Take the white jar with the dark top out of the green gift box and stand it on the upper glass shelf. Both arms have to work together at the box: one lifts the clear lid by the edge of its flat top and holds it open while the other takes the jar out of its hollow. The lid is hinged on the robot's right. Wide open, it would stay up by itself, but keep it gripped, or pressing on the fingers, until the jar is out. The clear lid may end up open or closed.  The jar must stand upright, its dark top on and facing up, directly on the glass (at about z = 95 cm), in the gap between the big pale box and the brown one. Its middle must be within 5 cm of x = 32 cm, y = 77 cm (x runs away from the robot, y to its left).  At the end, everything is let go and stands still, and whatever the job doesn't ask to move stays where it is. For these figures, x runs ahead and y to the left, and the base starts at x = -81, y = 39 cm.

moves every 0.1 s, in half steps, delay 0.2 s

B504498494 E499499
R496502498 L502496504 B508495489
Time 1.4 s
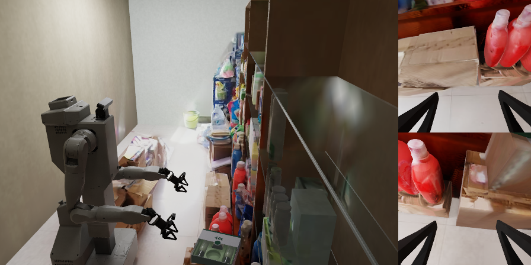C520 R465818636578562490498487401089e315784651 L477814772579561498489511401089e326784777 E500524

R496502498 L502496502 B513493486
R496502496 L502496502 B516490483
B517489483
B517489483
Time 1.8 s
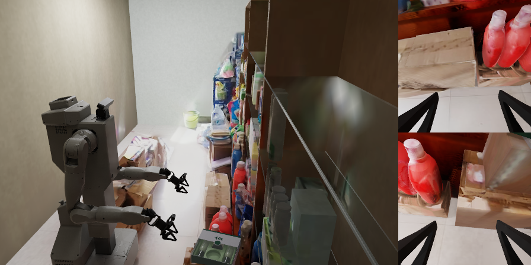C520 R465818632577562488496487401089e315784650 L480814767579562496487511401089e329784776 E500524

B517489483
B517489483
B518489483
B518489483
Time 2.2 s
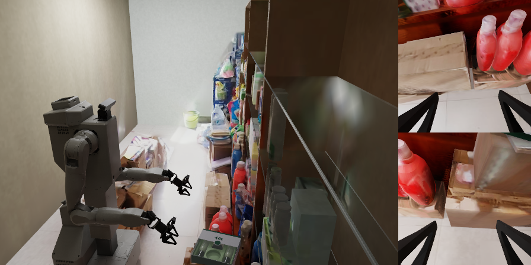C520 R466818624577562485492487401089e317784647 L486814758579562493484511402089e335784773 E500524

B518489483
B518489482
B517489482
B517489483
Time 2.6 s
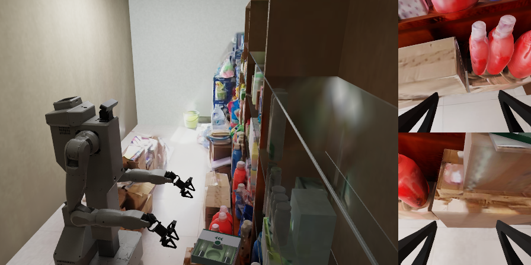C520 R467818615576562482488487402089e319784644 L492814748578562490479511403089e342784769 E500524

B517489483
B517489483
B518489483
B518489483
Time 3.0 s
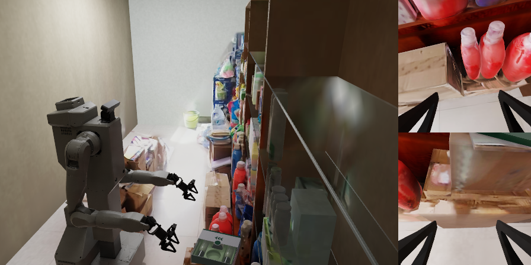C520 R468818608576562480485487402089e320784642 L497814740578562488476511403089e347784766 E500524

B518489483
B518490483
B517490483
B517490483
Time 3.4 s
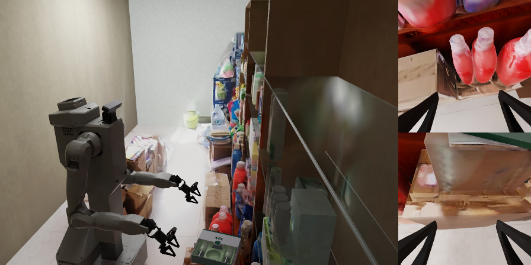C520 R468818599575562477481487403089e322784639 L502814730577562485473511404089e353784762 E500524

B517489482
B517489482
B518489482
B518489483
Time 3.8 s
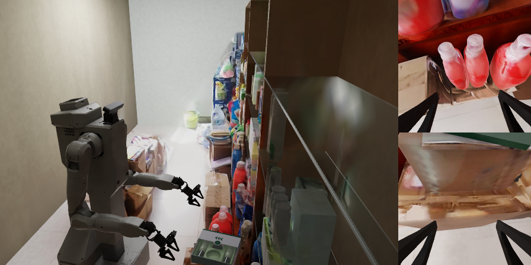C520 R467818591574562474478487403089e323784636 L506814721577562482469511405089e359784758 E500524

B518489483
B518489483
B517489483
B517489483
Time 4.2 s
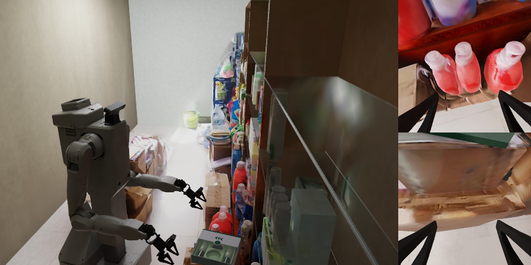C520 R467818583573562472474487404089e324784633 L511814711576562479466511407089e365784753 E500524

B517490483
B518490483
B518490483
B518489483
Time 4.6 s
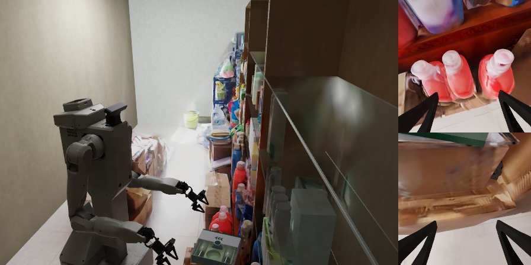C520 R466818575572562469471487405089e325784630 L514814701575562476462511408089e370784749 E500524

B518489482
B518489483
B517489483
B517490483
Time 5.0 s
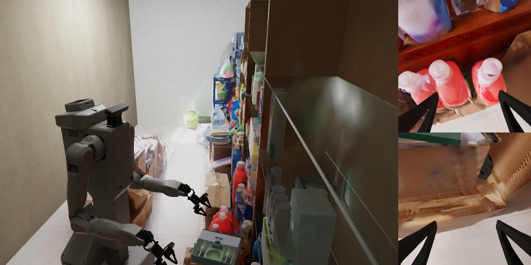C520 R465818567571562466467487407089e327784627 L518814691574562474459511409089e376784744 E500524

B517490483
B518490483
B518490482
B518489482
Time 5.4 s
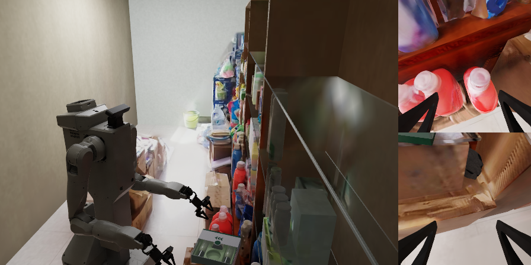C520 R464818559569562464464487408089e327784624 L521814682573562471456511411089e381784739 E500524

B518489482
B518489483
B518489483
B518490483
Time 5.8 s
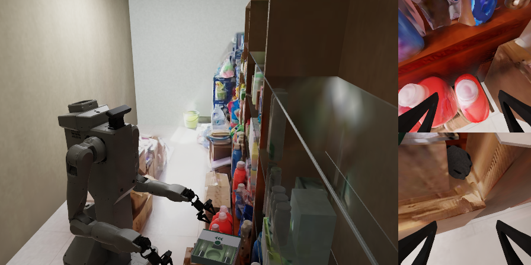C520 R462818551568562461460487409089e328784621 L524814671572562468452511413089e386784734 E500524

B517490483
B517490483
B513492488
B509495493
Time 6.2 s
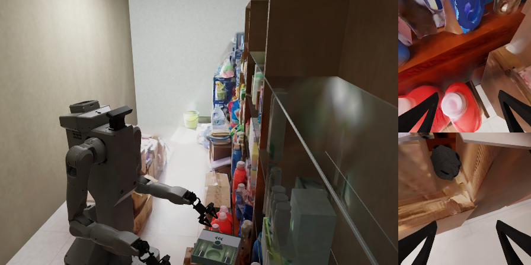C520 R460818543566562459457487411089e329784619 L526814661571562466449511414089e391784729 E500524

B505497497
hold
hold
E616517
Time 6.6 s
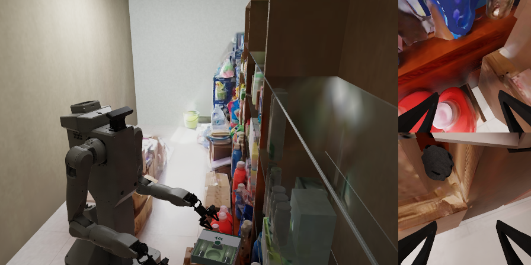C520 R459818540566562458456487411089e329784617 L527814656570562464448511415089e393784727 E507526

E616517
E583508
E524500
hold
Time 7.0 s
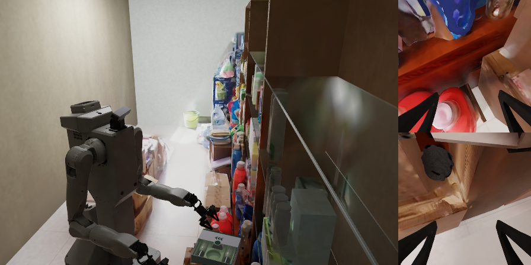C520 R459818540566562458456487411089e329784617 L527814656570562464448511415089e393784727 E520528

hold
R502490522490496501500
R504478544480490502500
R508464580466482501500
R507460598458478502500
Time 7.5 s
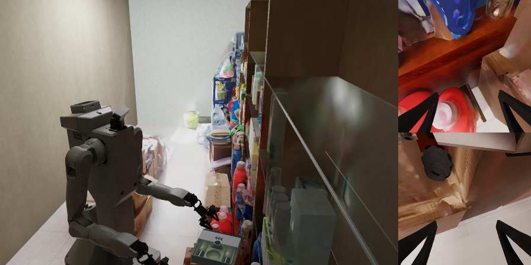C520 R459815542566559455458480412089e326784618 L527814656570562464448511415089e393784727 E523528

R508456602452478503500
R509458596452478503500
R515456589452478503500
R520456586452478503500
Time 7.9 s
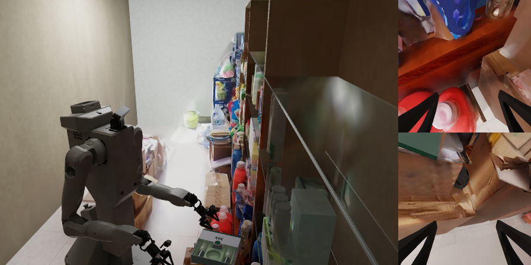C520 R462807564573545449472452417089e318783618 L527814656570562464448511415089e393784727 E523528

R526458584452478503495
R530456583452478501495
R538454581450478501492
R544458578450478501495
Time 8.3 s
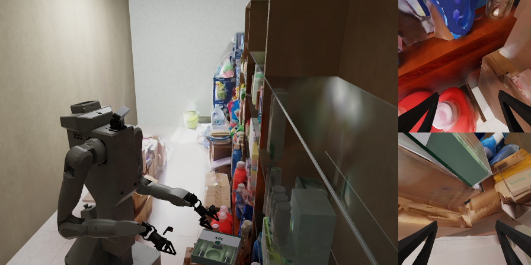C520 R467800584581529449486426434084e315782612 L527814656570562464448511415089e393784727 E523528

R554460577450478501493e541504472
R557466573450480501495e550504479
R567472574452480503492
R578474581452478503495
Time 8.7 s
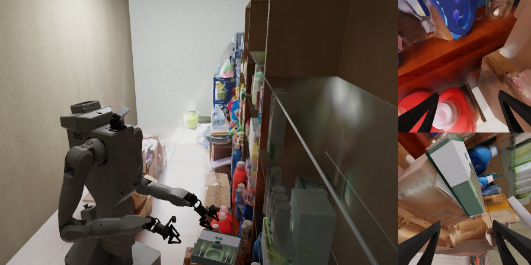C520 R475791600588512455494407464075e321782605 L527814656570562464448511415089e393784727 E523528

R582474558456480500494e579502482
R578478541462484500500e572502497
R561488524476490500500
R543498530484492500500
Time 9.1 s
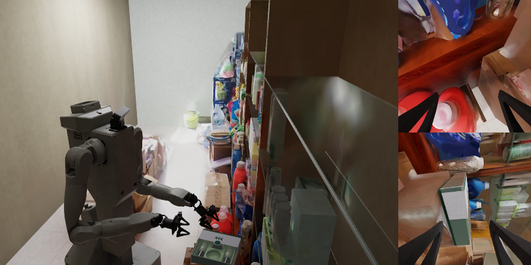C520 R490787614594501465499400494067e333782602 L527814657570562465448511415089e393784727 E523528

R523498512492496499500
R510502501e505502510
Re499502510
hold
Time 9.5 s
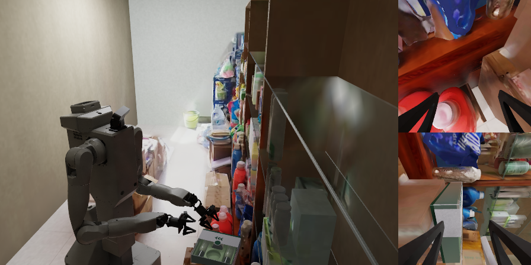C520 R495786618595499470499400500067e340782602 L527814657570562465448511415089e393784727 E523528

hold
hold
hold
hold
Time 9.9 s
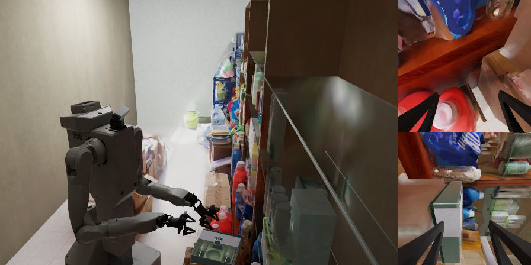C520 R495786618595499469499400500067e340782603 L527814657570562465448511415089e393784727 E523528

hold
R509508493498500500495
R521514484500502500495
R534514479500502500492
R546504475500502500492
R544494478500502498492e534502523
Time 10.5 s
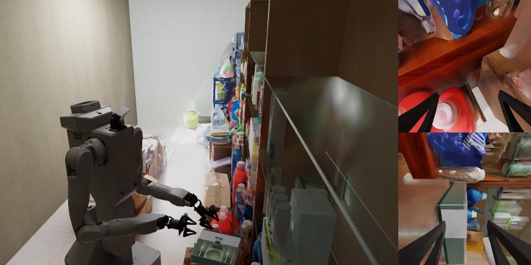C520 R497791617595501469501400500060e342783604 L527814657570562465448511415089e393784727 E523528

R536490482500502498492e527502528
R522494496500502498492
R511504507500500500492
R504504502500500500492
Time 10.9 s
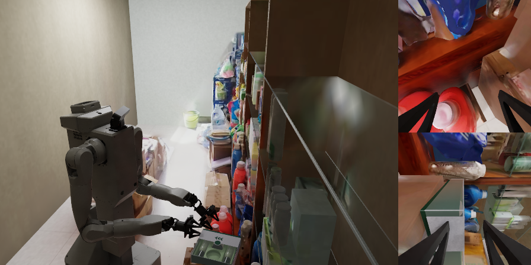C520 R505789612595499467499400501046e347783606 L527814657570562465448511415089e393784727 E523528

R504498498500500500492
R502498498500500500492
R500498498500500500492
R500498498500500500492
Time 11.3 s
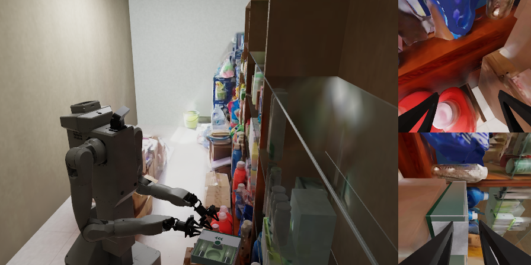C520 R505790613595500468500400500034e348783608 L527814657570562465448511415089e393784727 E523528

R500498498500500498492
R502498500500500498492
R500498500500500500492
R500498498500500500492
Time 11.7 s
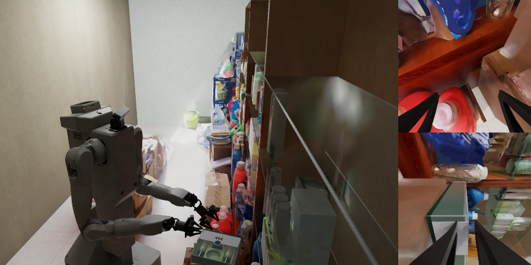C520 R505790613595499468499400501022e348783608 L527814657570562465448511415089e393784727 E523528

R500498496500500500492
R502498498500500500493
R502498498500500500495
R500498498500500500495
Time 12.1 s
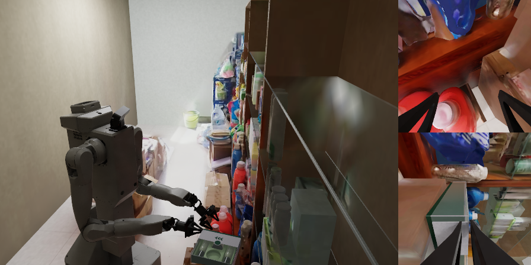C520 R505790613595499468500400501009e348783608 L527814657570562465448511415089e393784727 E523528

R500500498500500500495
hold
hold
hold
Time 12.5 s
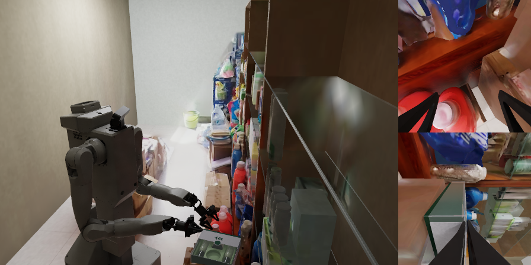C520 R505789613595499468499400501003e348783608 L527814657570562465448511415089e393784728 E523528

R500500498500500500506
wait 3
R500486498508500497500 L502484498506504495500
R498472496516500496500 L502472498511510493500
R495450492527498493500 L508446495519518486500
R492434485533498491500 L513428491525524484500
R490424477541498488500 L517418484528526481500
R485420471543498488500 L520414480529526483500
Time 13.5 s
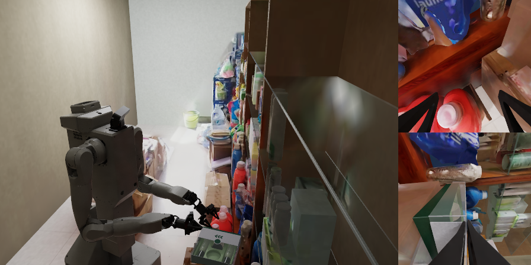C520 R505782611595500469495401485003e346783609 L527807655570561464440523423089e399783734 E523528

R482422464545498488500 L517420468529526487500
R482426460545498488500 L516424460531526487500
R479430452545498488500 L519428450529528489500
R479432450545498488500 L521432444529528493500
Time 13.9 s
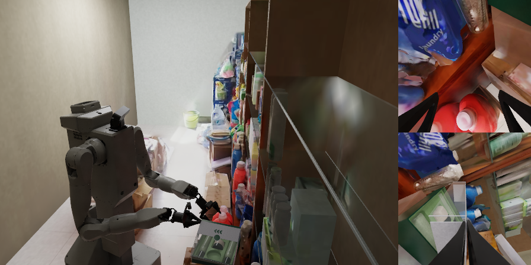C520 R502766604596501472488412455003e343784611 L528794648568563463430542443089e414779742 E523528

R476440442545498488500 L522438440530526495495
R476444440545500488500 L513446424530526501495e531510383
R476452434545500488500 L492466396533530511494e556492388
R475456432545498488500 L494464390535532511500e583472402
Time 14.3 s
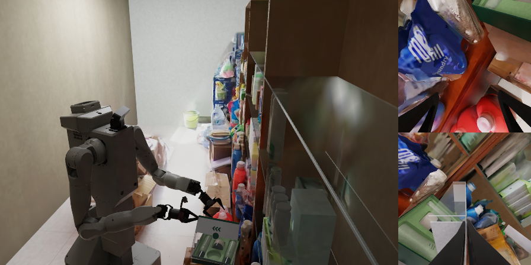C520 R498753592597501474482432429003e342784615 L531784640564568464423553464084e428775737 E523528

R475464428545498488500 L510456397535530511500e604454414
R475472428543498488500 L515460402535528511500e611444419
R477480426543498488500 L513476406536526515494e606436414
R477486422545498488500 L509484407538524519494e597432402
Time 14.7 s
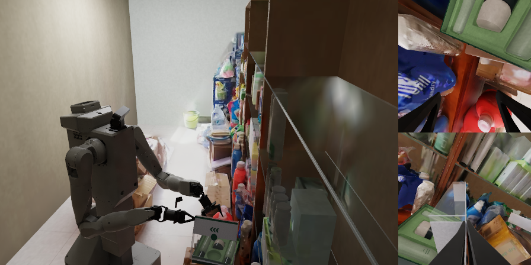C520 R493745577597501477479459411003e343784619 L528782623551580468414550490082e438771722 E523528

R476494420545498490500 L503492401538526524495e586430387
R479500422543498490500e514498495 L500494398539524526500e576426374
R481508421543498490500e513498487 L501500400537522529500e566424367
R478516418543498490500 L499506404537522529500e555420364
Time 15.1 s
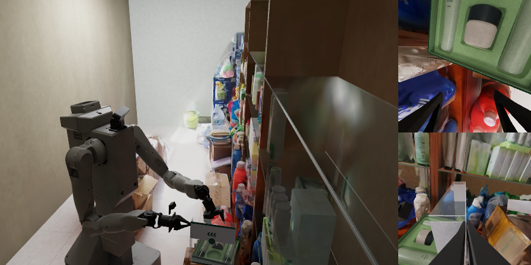C520 R488743561598499478478492403003e347784621 L528783610536591480409539510075e451762708 E523528

R481526421545496490500 L496512414535518529500e542422371
R483530423545498490500 L493516424531516527500e529426379
R488532435539498492500e512498483 L493516442524512522500e517440402
R491532445535498493500e504498476 L494514456518508516500
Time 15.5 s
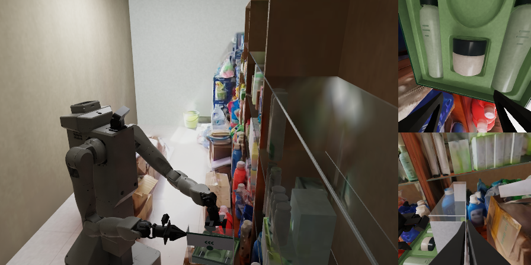C520 R484746544598497481482524405003e350784619 L527787597517599497405517528075e458751689 E523528

R492526463524498496500 L493520473510504517500
R495524474516498498500 L497532486508500519500
R499512488508500499500 L497530492505500514500
R502508496e488500483 L499524494503500508500
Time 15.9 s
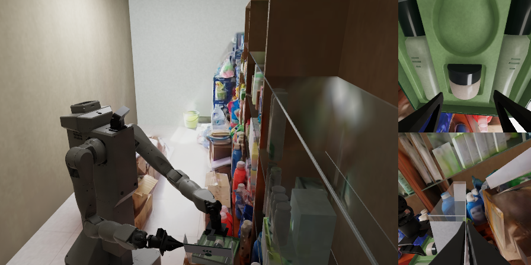C520 R481750536598495481484542410003e351783617 L525791590505600506406503533075e460743675 E523528

R502508502e482502480 L499512494
R500506502 L499506492e506492501
R498506500 L500504496e508494503
R498504500
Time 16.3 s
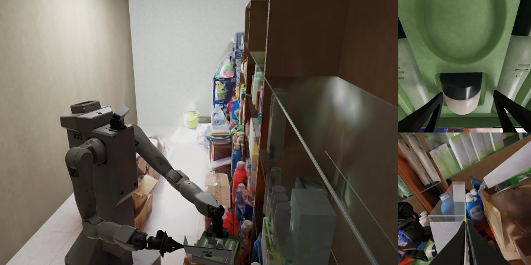C520 R482751534598495480484543411003e351783615 L525795590501600507406499533075e459741672 E523528

R498504500
R498504500
hold
R500504500
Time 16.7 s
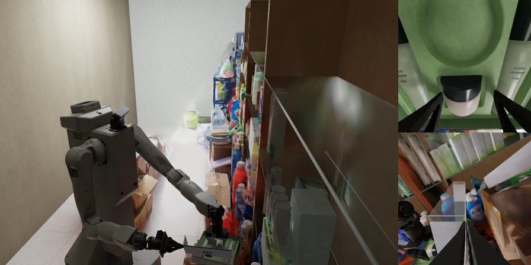C520 R482751534598495480484543411003e350783615 L525795589501600507406499533075e460741672 E523528

hold
L508498501500500500494
L516494500500500500494
L514498501500500500488
L508502501500500498488
L500508500500500500492
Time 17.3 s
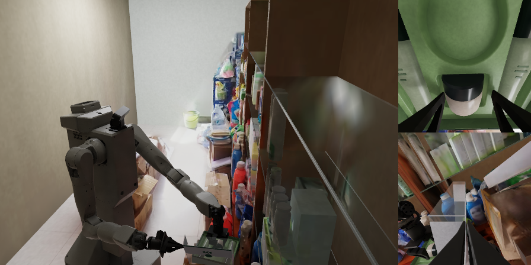C520 R482751534598495480484543411003e350783615 L527795590501600507405498532065e460740672 E523528

L498512500
L498518500e505498506
L496520500e507498505
L498508500
